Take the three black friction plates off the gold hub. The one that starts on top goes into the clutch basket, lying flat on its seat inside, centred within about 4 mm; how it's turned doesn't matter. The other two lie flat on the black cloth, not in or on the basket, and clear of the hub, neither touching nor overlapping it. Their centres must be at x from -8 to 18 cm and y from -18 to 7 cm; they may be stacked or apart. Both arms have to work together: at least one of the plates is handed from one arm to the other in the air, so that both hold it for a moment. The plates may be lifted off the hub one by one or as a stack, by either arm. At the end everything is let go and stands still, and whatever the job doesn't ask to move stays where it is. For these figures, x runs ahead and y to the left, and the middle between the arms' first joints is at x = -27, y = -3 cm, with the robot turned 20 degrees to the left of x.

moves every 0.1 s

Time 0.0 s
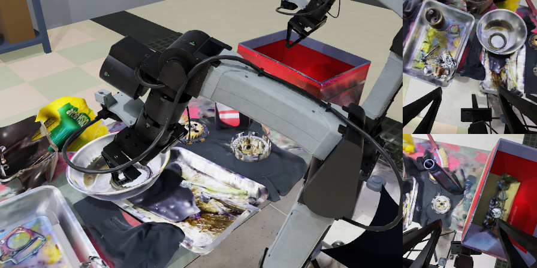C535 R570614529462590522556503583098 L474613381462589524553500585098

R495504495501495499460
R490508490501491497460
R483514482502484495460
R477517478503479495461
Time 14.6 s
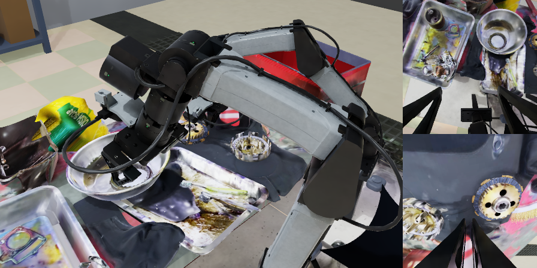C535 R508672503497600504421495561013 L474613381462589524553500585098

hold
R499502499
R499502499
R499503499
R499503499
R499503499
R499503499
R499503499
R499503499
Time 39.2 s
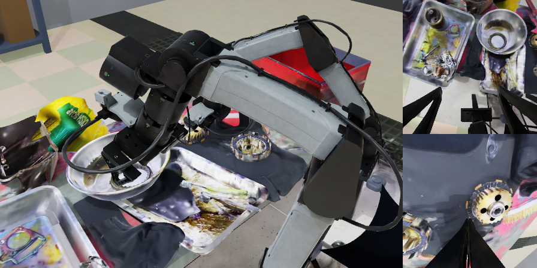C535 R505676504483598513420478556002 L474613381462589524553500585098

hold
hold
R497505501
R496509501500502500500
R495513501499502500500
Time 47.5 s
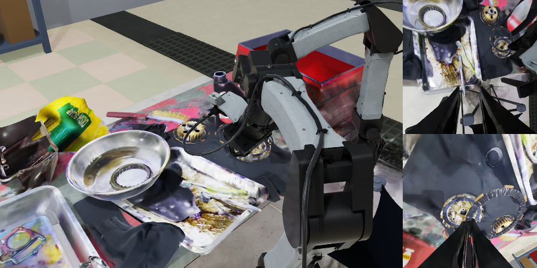C535 R539665481481598497403480488010 L523635422481588543572482567035

R520485476499479504491 L522514528505498500500
R519486477499480504491 L523514528504498500500
R521487477499480503491 L522516529504498499500
R521487478499480503491 L521516529505498499500
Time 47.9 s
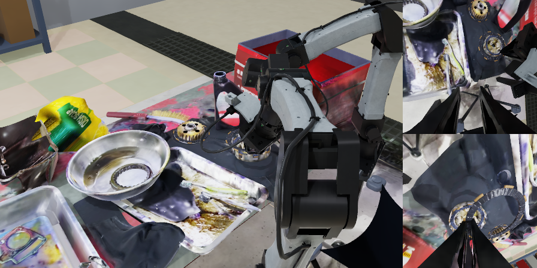C535 R546665475483598494406482472010 L533639431484587546573479565035

R520487478499480503491 L519516527505498500500
R514487484499485503491 L512511520504498500500
R512487485499486503491 L505511518503497501500
R510488487499488503491 L500513516503497501500
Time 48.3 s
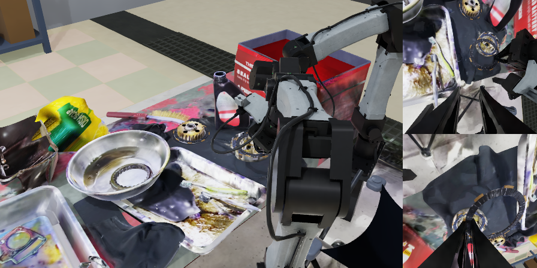C535 R551664471485599493410483460010 L538643437486586549574476563035

R511489486499488503491 L500516514502498501500
R510488488498490504491 L499516512
R508488489498491504491 L500512511
R506488490498492504491 L500510510
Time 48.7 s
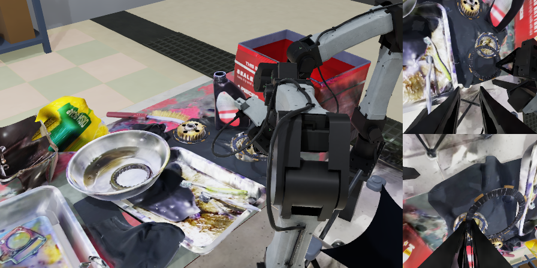C535 R554664469486599492413484454010 L538647440486585550573475563035

R505489490498492504491 L500510508
R506489490498492504491 L500511507
R506489490498492504491 L499511507
R505488491498493504491 L499511505
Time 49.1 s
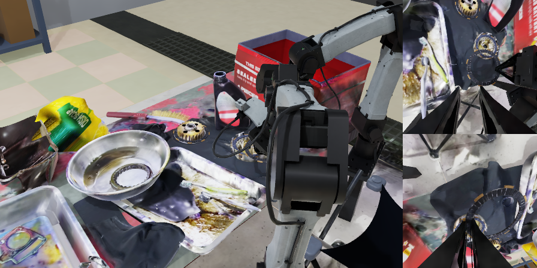C535 R556664468487599491415484450010 L539649443486585551573474563035

R503489492498494504491 L498508503
R502489494498495504491 L498507501
R501489494498496504491 L498505501
R500489494498496504491 L498506500
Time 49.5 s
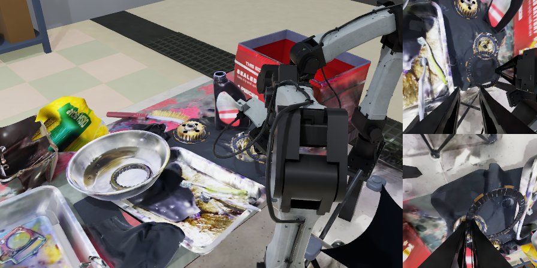C535 R556664468487599491415485449010 L539649444486585551573474563035

R500489494498496504491 L497506500
R500489494498496504491 L497506499
R500489494498496504491 L497506499
R500489494498496504491 L497506499
R500490495498497504491 L497506499
R499492496499498503491 L497506499
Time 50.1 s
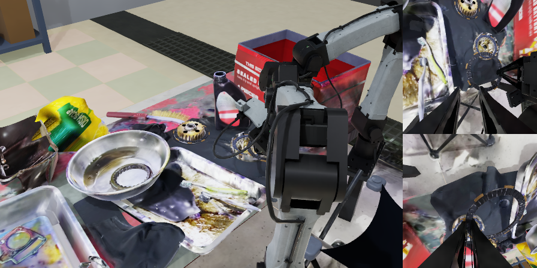C535 R557662467485598490417482447010 L539650444486585551573474563035

R499496498 L498505499
R499498499 L499503500
R498498500
R498498500
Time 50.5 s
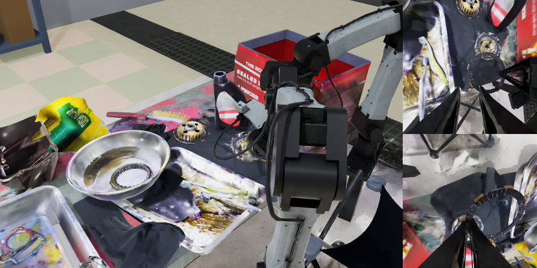C535 R557662466485598489418481446010 L539651443484585550573476564035

R498498500
R498498499
R498498500
R498498500
R498498500
R498498500
R498498499
R498498500
R498498500
R498498500
R498498499
R498498500 L499507504
R498498500 L498514508499500499500
R498498500 L498521511498500498500
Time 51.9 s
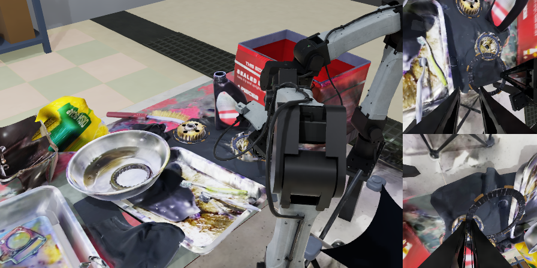C535 R557662466485598489418481446010 L539652444484585550573476564035

R498498500 L498522511498501497500
R498498499 L499518511499501497500
R498498499 L499510508500501497500
R498498500 L500508507501501497500
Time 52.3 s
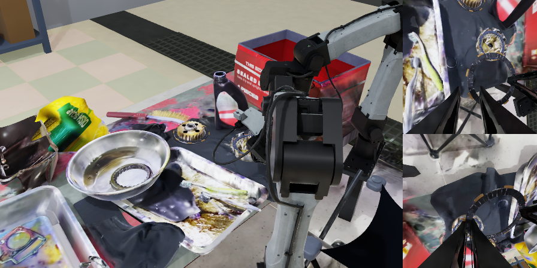C535 R557662466485598489418481446010 L539659448485587548572477565035

R498498500 L499507506501502497500
R498498499 L499509505500501497500
R498498499 L499510505499501497500
R498498500 L500508504
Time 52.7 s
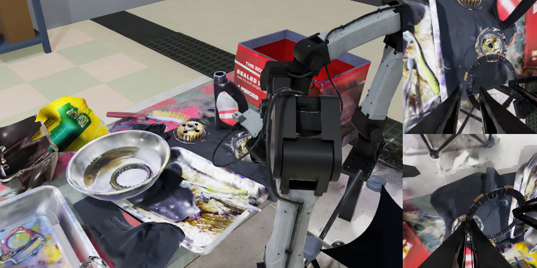C535 R557662466485598489418481446010 L539661449486587548572475565035

R498498500 L499508504
R498498499 L498507504
R498498500 L499506503
R498498500 L499505501
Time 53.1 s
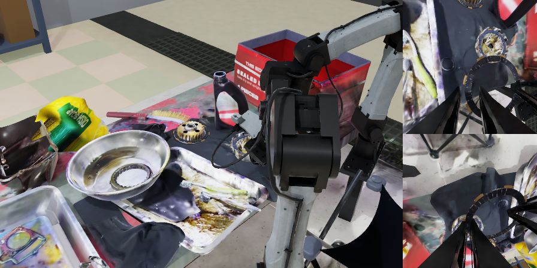C535 R557662466485598489418481446010 L538663451487587548571475565035

R498498500 L499503500
R498498500 L499502499
R498498499 L499502499
R498498500 L499503499
R499499500 L499503498
R499499500 L499503498
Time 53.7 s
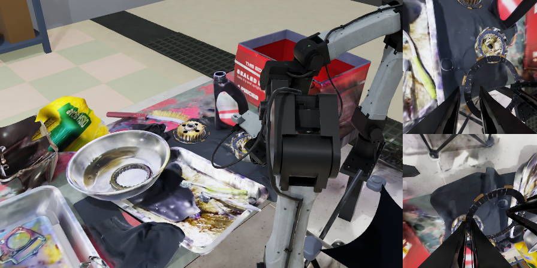C535 R557662466484598489418481446010 L539663451487587548571475565035

L499503498
L499502499
L499502499
hold
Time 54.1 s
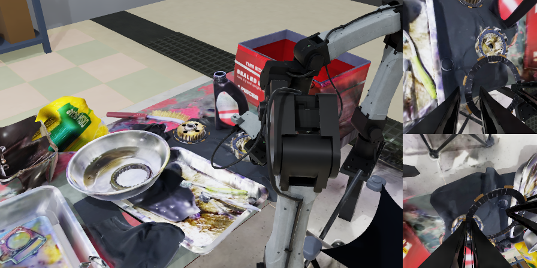C535 R557662466484598489418481446010 L538663451487587548571474565035

hold
hold
hold
hold
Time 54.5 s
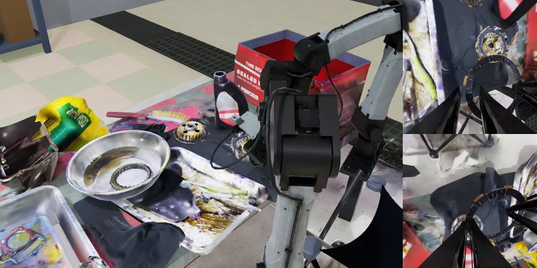C535 R557662466484598489418481446010 L538663451488587548571474565035

hold
hold
hold
L500500500499500500466
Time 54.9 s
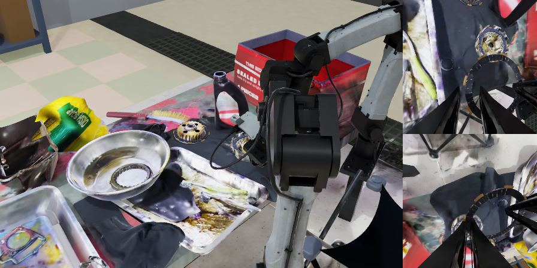C535 R557662466484598489418481446010 L538664451489587548572474564025

L500500500499500500466
L499500499499500500486
L502502495497503501489
L503502495497503501489
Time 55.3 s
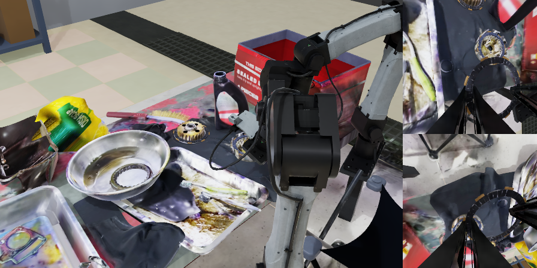C535 R557661466484598489417481447010 L537663452488586549570472566012

L503502495497503501489
L503502495497503501490
L503502495497503501490
L503502495497503501490
L503502495497503501490
L502502496497503501490
L501502496497503501490
L501501497498502501490
L501501497498502501490
L501501497498502501490
L501501497498502501490
L501501497498502501490
L501501497498502501490
L501501497498502501490
L501501497498502501490
L501502498498502501490
L501502498
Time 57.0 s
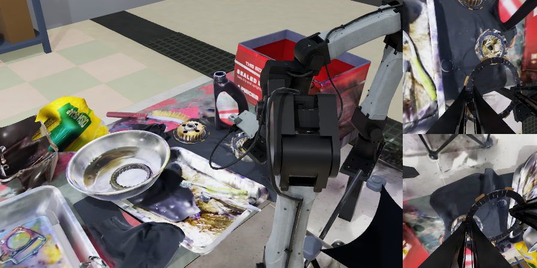C535 R557661466484598488418480447010 L537663451488586549570473566012

L501502498
L501502498
L501502498
L501502498
L501502498
L501502498
L501502498
L501502498
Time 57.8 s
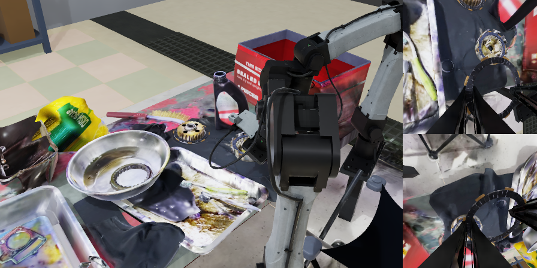C535 R557661466484598488418480446010 L537663451487586549571473566012

L501502498
R500500500500500500521 L501502498
R500500500500500499521 L500502498
R500500500500502500516 L501502498
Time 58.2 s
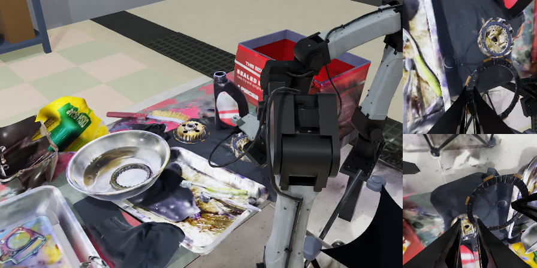C535 R557661466484598490420481443029 L538665447489590542576481562011

R500500498498504499500 L498495509506494497490
R501502498497505499500 L496490515509491496490
R501502497497505499500 L496489517511490496490
R503490499497506499500 L495489518511489496490
